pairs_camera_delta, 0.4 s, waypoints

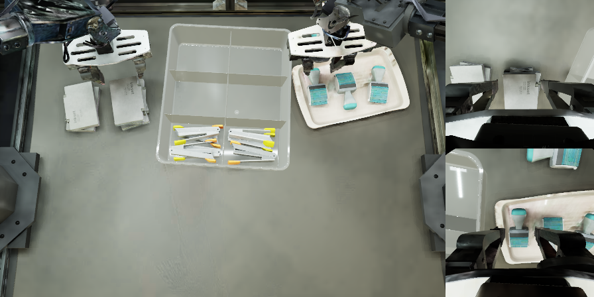R 193 -158 853, 2 25 97, 99 -11 1, 41. L -204 -144 853, 2 24 97, 98 -18 3, 64. Camera 850, -1 -26 -97

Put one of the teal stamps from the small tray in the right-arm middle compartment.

R: position x=+0 y=+13 z=+43 rotation rx=+0.0 ry=+0.0 rz=-0.4 grip=+1 | L: position x=+0 y=+0 z=+0 rotation rx=+0.0 ry=-0.1 rz=+0.0 grip=+1
